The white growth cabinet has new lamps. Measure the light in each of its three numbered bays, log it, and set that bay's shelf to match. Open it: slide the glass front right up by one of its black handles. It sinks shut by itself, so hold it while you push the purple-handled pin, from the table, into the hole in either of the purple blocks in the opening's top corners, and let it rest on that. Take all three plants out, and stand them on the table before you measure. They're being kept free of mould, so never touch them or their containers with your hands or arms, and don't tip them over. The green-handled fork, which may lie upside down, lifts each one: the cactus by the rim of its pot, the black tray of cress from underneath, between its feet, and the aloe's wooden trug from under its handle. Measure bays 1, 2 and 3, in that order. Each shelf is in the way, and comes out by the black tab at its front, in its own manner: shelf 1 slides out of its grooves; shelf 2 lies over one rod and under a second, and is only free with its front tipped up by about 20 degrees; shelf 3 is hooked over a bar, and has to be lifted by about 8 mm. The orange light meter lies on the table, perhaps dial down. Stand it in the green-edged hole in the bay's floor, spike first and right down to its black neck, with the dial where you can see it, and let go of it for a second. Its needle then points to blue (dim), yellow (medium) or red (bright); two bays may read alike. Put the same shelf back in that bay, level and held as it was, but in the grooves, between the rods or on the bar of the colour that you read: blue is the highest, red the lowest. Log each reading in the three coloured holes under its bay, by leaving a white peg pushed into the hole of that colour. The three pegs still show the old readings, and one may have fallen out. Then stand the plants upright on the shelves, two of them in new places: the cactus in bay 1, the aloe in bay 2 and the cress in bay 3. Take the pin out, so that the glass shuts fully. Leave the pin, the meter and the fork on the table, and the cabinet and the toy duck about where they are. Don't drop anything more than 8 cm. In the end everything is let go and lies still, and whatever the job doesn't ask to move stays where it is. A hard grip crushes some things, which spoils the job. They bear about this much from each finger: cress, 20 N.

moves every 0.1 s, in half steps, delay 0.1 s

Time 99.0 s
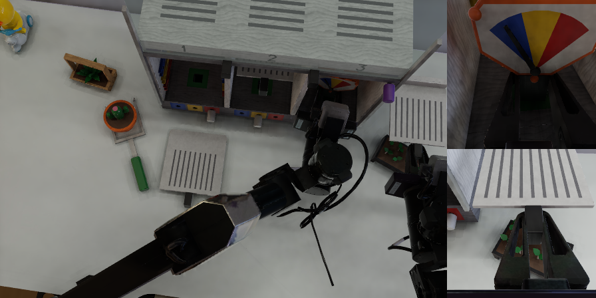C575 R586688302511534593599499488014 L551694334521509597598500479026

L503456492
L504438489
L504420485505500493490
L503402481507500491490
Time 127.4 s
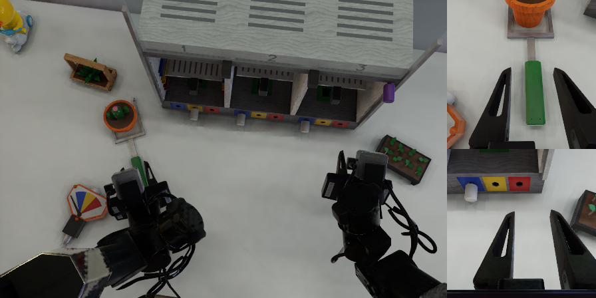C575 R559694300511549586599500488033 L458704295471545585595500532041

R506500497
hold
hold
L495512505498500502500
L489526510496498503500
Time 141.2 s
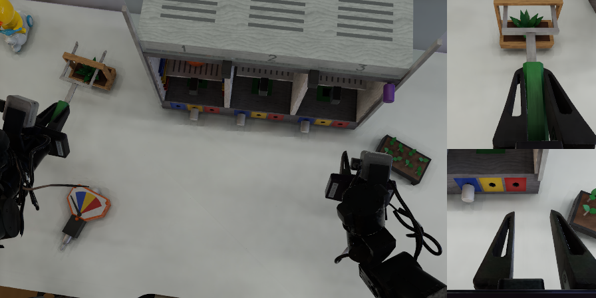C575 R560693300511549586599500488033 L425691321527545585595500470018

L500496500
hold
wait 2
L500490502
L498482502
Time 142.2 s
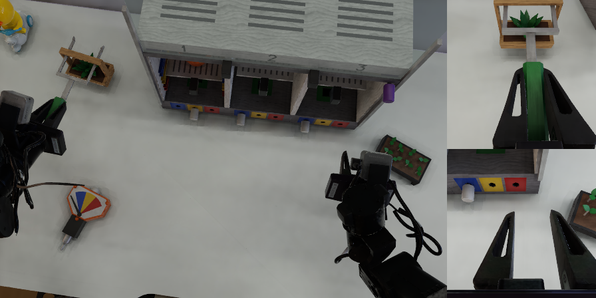C575 R560693300511549586599500488033 L425686321527545585595500470018

L506494459
L513498450498502500490
L524494440
L528490431
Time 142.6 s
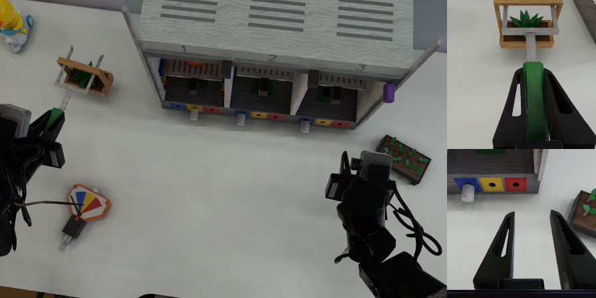C575 R560693300511549586599500488033 L427684314527545585595500470018

L542484427502504500490
L550476430504506499490
L564470438504506499490
L569468445504506501490
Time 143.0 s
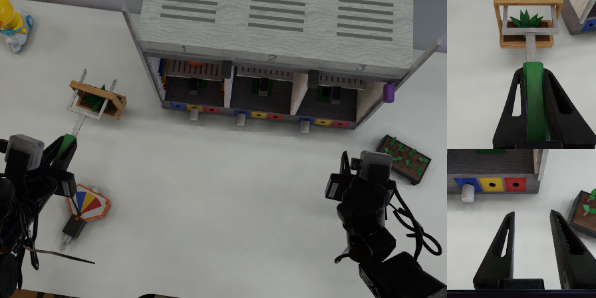C575 R560693300511549586599500488033 L435681301528545585595500469018

L576466452504510501490
L579466460502510500490
L582466468502508500490
L585470471500508500490
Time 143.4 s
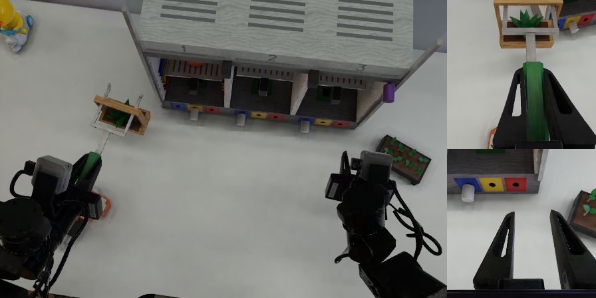C575 R560693300511549586599500488033 L448676293529545585595500468018

L588472477500508500490
L586472483500508502490
L587476487498506502490
L585476489
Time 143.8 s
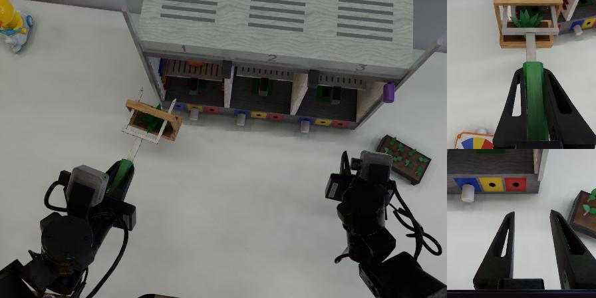C575 R560693300511549586599500488033 L463670289531544585594499466018

L586476491498506502490
L586476491499506504490
L584478494
L586478493
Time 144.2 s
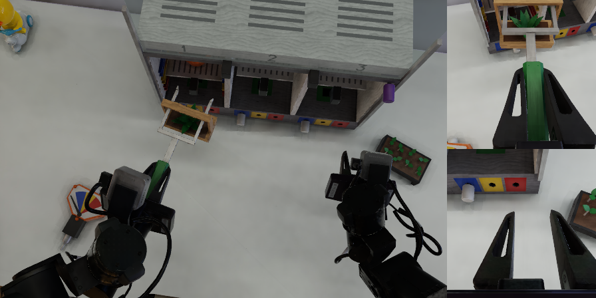C575 R560693300511549586599500488033 L479663287532544584593499465018

L586480493
L586482493500504502490
L580484494
L574488497
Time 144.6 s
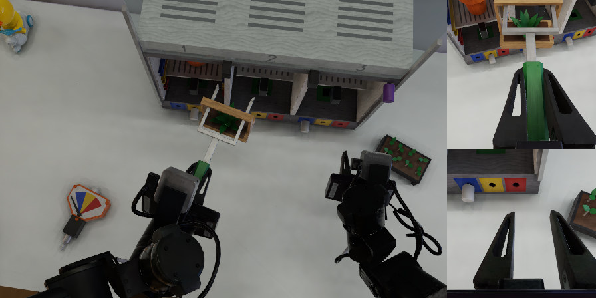C575 R560693300511549586599500488033 L494658285534544583593499463018

L563492499
L553496500
L537502505
L527504508499498504490
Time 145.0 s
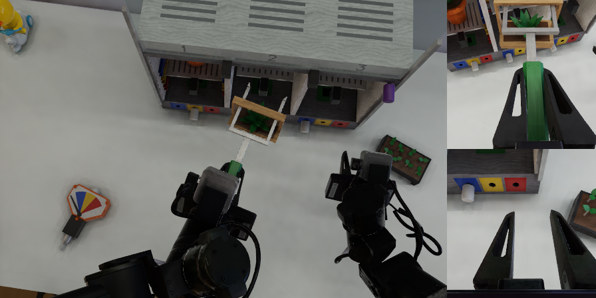C575 R560693300511549586599500488033 L505655285534544583593499462018

L519506521499488504490
L517506532501482504490
L514506526501486504490
L509510517499490504490
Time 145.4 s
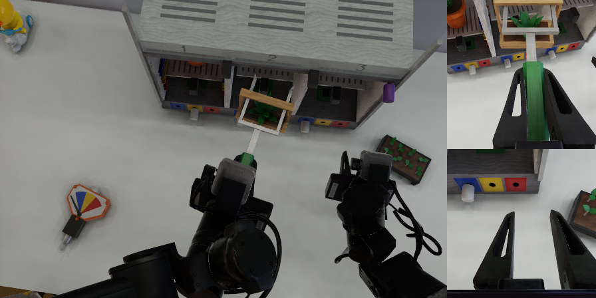C575 R560693300511549586599500488033 L509655288528544585595499469018

L503508508498494502490
L501504506
L499504504
L499504504
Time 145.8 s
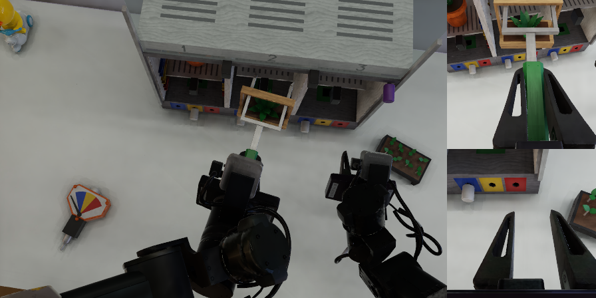C575 R560693300511549586599500488033 L510655289526545586596499472018

L496504503
L496504503
L498504502
hold
hold
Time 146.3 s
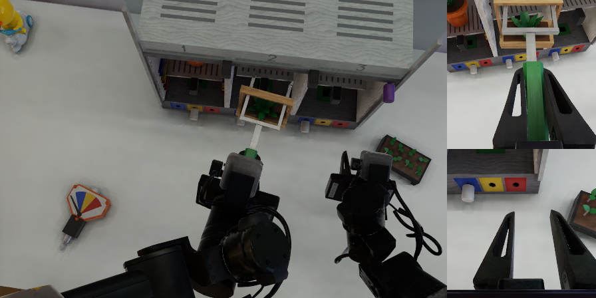C575 R560693300511549586599500488033 L510656290525545586596500472018

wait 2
L505500509500496500490
L513502516502490500490
L519502536502486500490
L525508549500484500490
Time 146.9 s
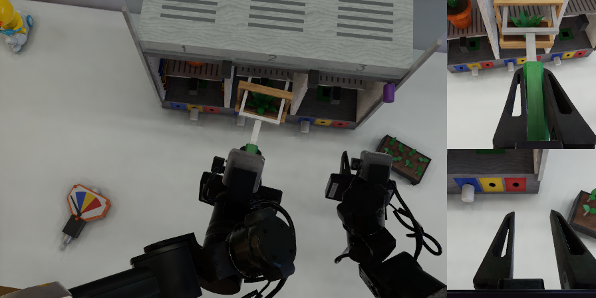C575 R560693300511549586599500488033 L511655292521544587597499477018

L522508568498486500490
L523508575498492502490
L520508578498492502490
L519504576500492500490
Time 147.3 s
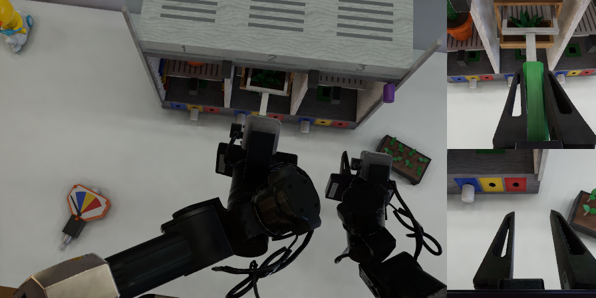C575 R560693300511549586599500488033 L514656305514545588599499485018

L517506558
L510508543498496502490
L507512523
L506516511
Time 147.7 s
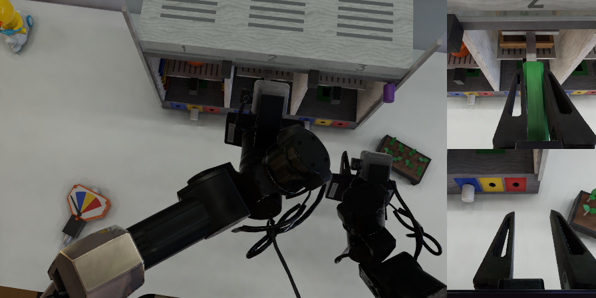C575 R560693300511549586599500488033 L516657315510545589599500489018

L504516501
L500512498
L500510498
L500514498
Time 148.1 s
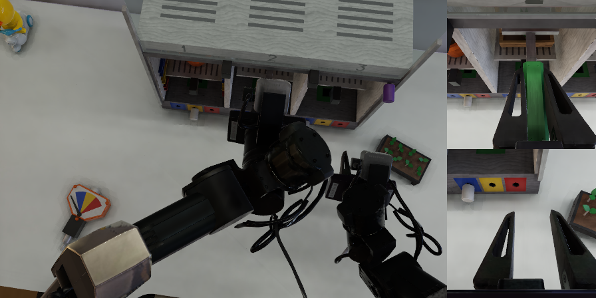C575 R560693300511549586599500488033 L517659316510545589599500490018

L500512498
L498506498
hold
hold
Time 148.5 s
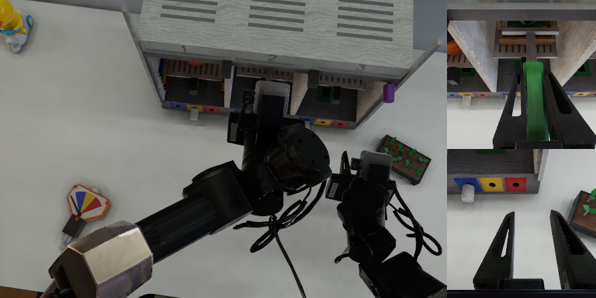C575 R560693300511549586599500488033 L517661316509545589599500490018

hold
hold
hold
L503500479
L504500461502502500490
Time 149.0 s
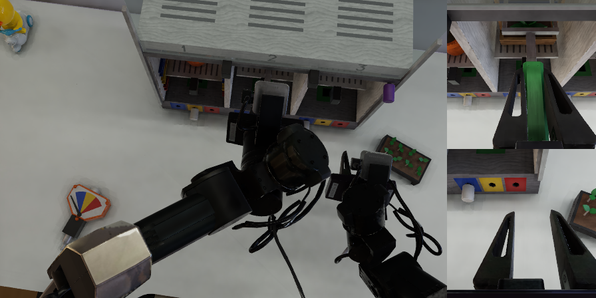C575 R560693300511549586599500488033 L517661316509545589599500490018

L502500443
L495500436500502502490
L484496434500506502490
L478498431500510500490
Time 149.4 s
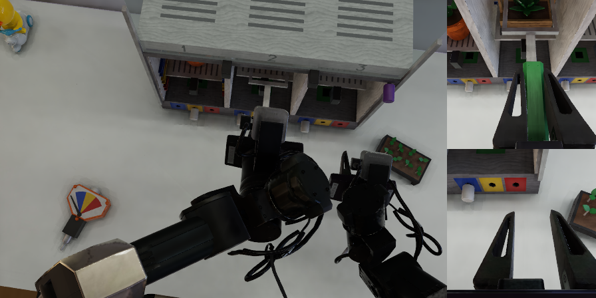C575 R560693300511549586599500488033 L516662306510545589599501489018

L457500413500524500490
L441500400498540500490
L446514411500532498490
L462526433501516494490
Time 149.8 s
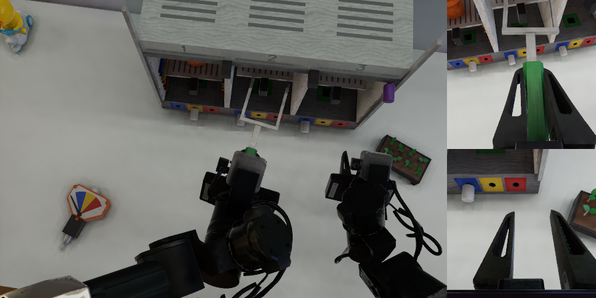C575 R560693300511549586599500488033 L509664290525546585596502471018

L498582456500498500490
L518626469499486506490
L531650475499482510490
L529656476499482510490
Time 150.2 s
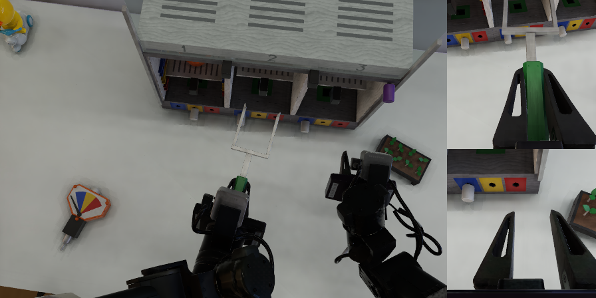C575 R560693300511549586599500488033 L508678283523544587597498475018

L527642478499482506490
L523630480501484506490
L512602488501490506490
L505578491499496506490
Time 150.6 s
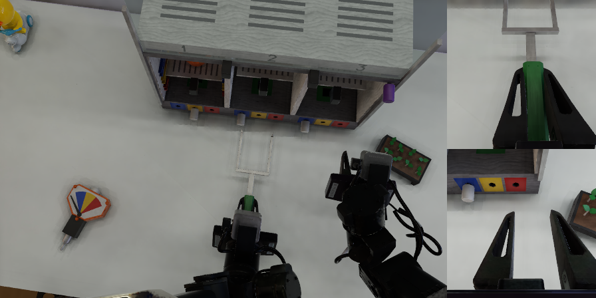C575 R560693300511549586599500488033 L512702279512544589599499488018

L499546496
L500528498
L500514500500500500524
L498508500500500500524
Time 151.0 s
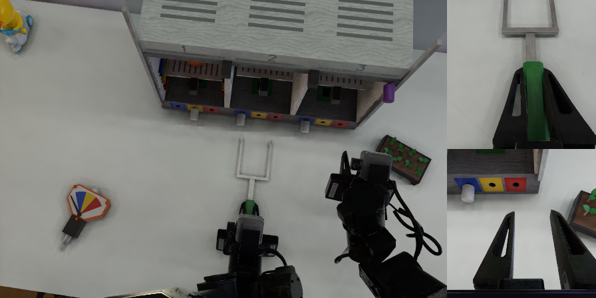C575 R560693300511549586599500488033 L513710279510545589599500489020

L498506498500500502520
L498506498
L498504498
L498504498
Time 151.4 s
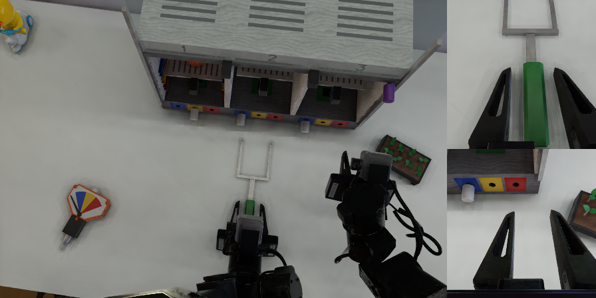C575 R560693300511549586599500488033 L513710279510544589599499489041

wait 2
L501482494500500500500
L504462487499500496500
L500436484501500494500
L490418485501500492500
L446434516497500496500
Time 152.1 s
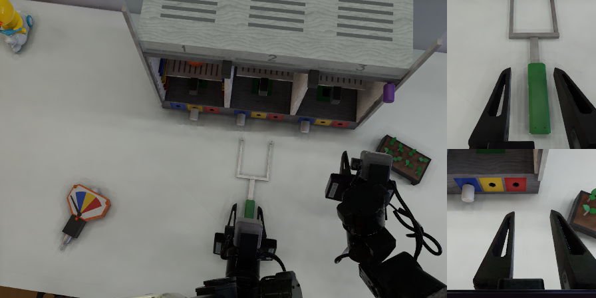C575 R560693300511549586599500488033 L511704277509545589599501490041

L408452548496498499500
R480506491500496500509 L380460566494492499500
R459512482500494500509 L380454566495494495500
R424516467500494500505 L397452558497498492500
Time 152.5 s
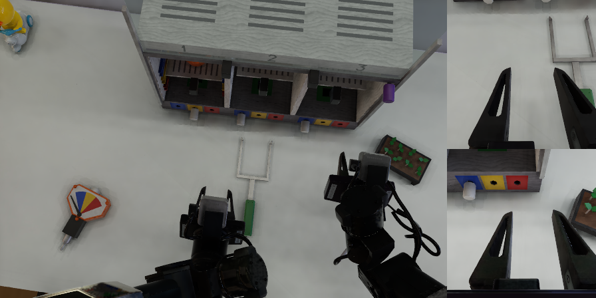C575 R559694299510549586599499489039 L494696285508548587599503489041

R401518458 L409454552497496492500
R381524447502494500500 L440468533499498494500
R372524442504494499500 L466478519499500496500
R372528438504494497500 L489490506
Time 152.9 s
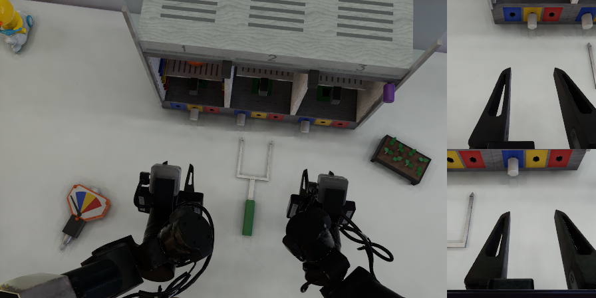C575 R541697290510547588599501489042 L480690293508550586599501490041

R372528438 L494494503
R387526444502496498500
R399522448
R434516465502500498500
